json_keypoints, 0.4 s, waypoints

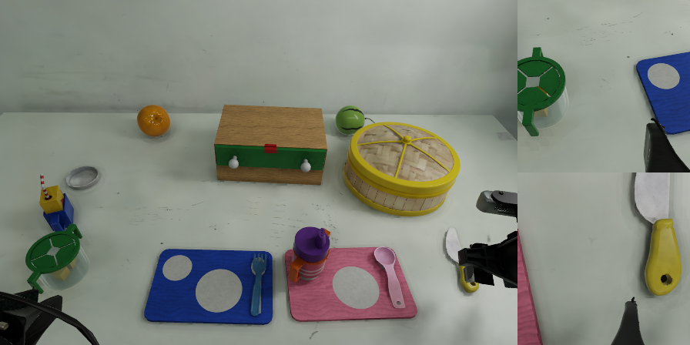R 281 -336 67, 33 -5 -94, -17 -99 0, 50. L 185 249 171, 79 -21 -57, -26 -97 0, 24. Camera 12 19 520, 74 -1 -67, -1 -100 1
{"right": {"points": [241.8, -329.7, 180.2, 286.8, -301.2, 67.1, 275.1, -370.4, 66.8]}, "left": {"points": [89.7, 273.9, 239.6, 179.2, 227.3, 170.9, 190.5, 270.1, 170.9]}}

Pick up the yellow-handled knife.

{"right": {"points": [262.2, -333.7, 128.3, 307.5, -304.3, 15.4, 296.6, -374.4, 15.1]}, "left": {"points": [89.9, 274.0, 239.6, 179.1, 226.7, 170.9, 190.8, 270.7, 170.8]}}
